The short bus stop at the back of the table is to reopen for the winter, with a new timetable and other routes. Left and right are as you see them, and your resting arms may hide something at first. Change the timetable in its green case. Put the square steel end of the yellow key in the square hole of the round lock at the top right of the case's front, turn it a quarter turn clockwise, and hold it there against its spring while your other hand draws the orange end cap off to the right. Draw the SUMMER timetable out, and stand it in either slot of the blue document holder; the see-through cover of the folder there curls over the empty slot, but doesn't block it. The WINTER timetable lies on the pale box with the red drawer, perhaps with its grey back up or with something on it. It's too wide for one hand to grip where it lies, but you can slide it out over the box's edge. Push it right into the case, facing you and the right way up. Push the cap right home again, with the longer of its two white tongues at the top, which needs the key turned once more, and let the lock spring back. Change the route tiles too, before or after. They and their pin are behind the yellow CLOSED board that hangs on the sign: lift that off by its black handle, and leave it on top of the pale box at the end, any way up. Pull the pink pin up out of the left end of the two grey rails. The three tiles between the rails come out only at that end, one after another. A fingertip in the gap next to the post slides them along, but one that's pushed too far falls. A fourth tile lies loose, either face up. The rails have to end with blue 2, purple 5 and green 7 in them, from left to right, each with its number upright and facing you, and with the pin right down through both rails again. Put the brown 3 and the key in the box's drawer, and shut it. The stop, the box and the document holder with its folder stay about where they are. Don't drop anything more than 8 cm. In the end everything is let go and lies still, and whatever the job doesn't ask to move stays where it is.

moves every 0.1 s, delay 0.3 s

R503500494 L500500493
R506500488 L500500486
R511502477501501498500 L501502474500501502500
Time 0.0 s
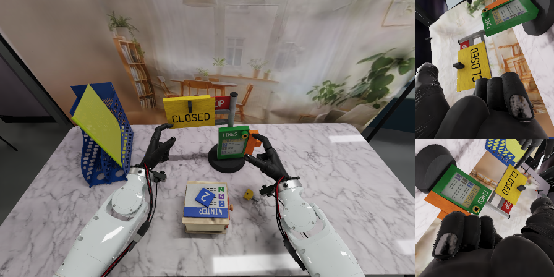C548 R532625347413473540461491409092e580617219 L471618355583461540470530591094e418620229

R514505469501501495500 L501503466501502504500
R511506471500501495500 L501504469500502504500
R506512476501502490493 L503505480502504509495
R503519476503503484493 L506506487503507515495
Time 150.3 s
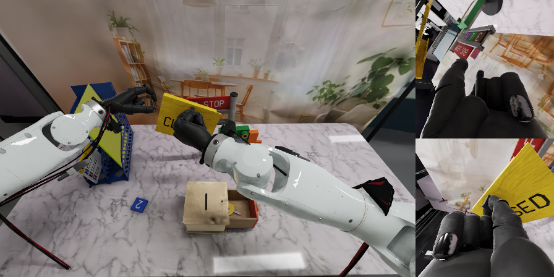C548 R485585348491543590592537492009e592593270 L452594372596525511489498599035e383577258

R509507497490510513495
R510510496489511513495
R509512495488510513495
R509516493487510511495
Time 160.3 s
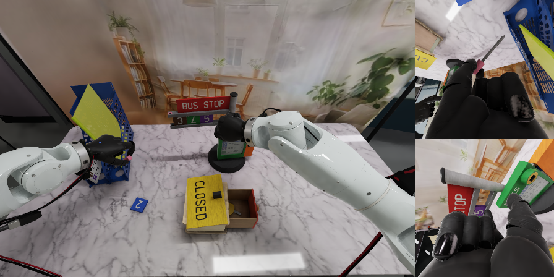C548 R517611367509578562596510475053e598590267 L429629341554584505494497600012e372563236

L485526486499500512492
L486526487499500512492
R501502500 L485528486499501513492
R501502500 L486526486498501511492
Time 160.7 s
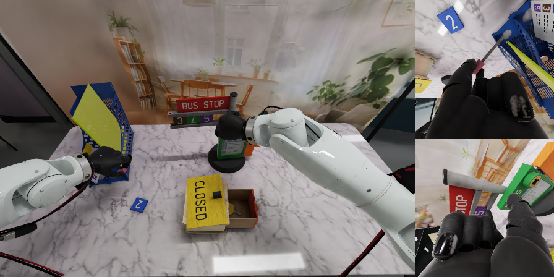C548 R517611369508577564597509477053e598588268 L422641335535594504496498600012e372562235

L487526486498500511492
L485527487499500513492
L487527487499501512492
L486528487499501511492
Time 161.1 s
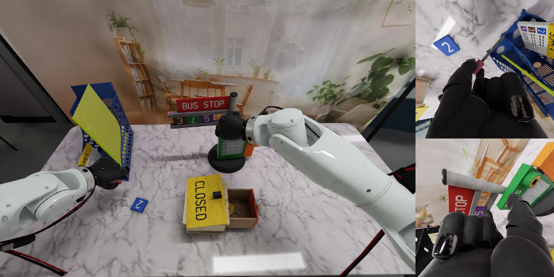C548 R517611369508577564597508477053e598588268 L416650330520598502497499600012e372563235

L486528487499500511492
L489524489499500509492e503513499
L494520493499500505492e503514499
L496518496499499503492
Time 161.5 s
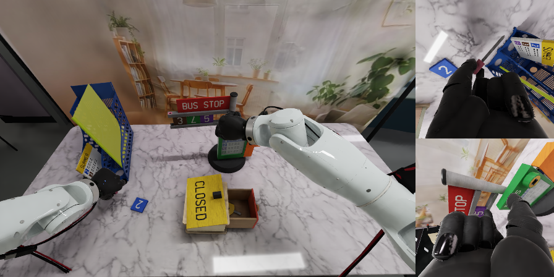C548 R517611369508577563597508477053e598588268 L410660326502600501498499600012e372566236

L498513498
L500510500
L499510500
L500510500
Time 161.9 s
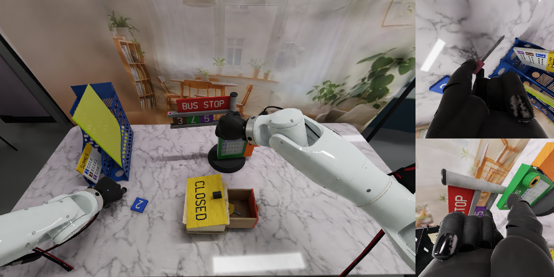C548 R517611369508577563597508477053e598588268 L407670322492600499498500600012e374571236

L500508501
L500508501
L500507501
L500507501
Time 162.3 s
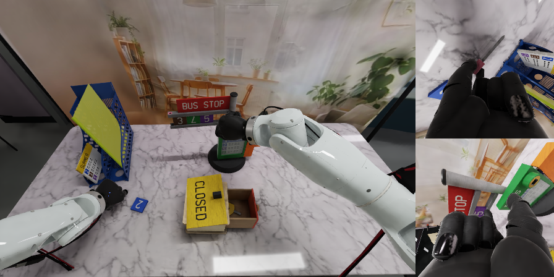C548 R517611369508577563597508477053e598588268 L406674322492600499498501600012e374574237

L500506501
L500503501
hold
hold
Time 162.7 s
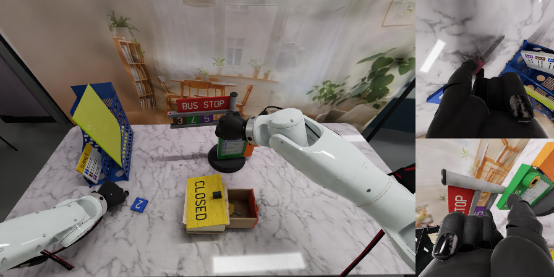C548 R517611369508577563597508477053e598588268 L406676322492600499498501600012e375575237

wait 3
R500500504 L500499501501500500515
R499500509 L500499501501500500515
R498499516 L500500500500500500511
R497498519
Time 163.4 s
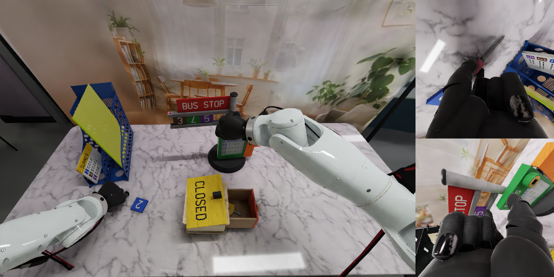C548 R518611369508577563597508477053e598588268 L406677322492600500498500600012e375576237

R496498520 L500494500
R494498519 L500488500
R490499511 L503475503500500498500
R488499503 L505465507501500497500
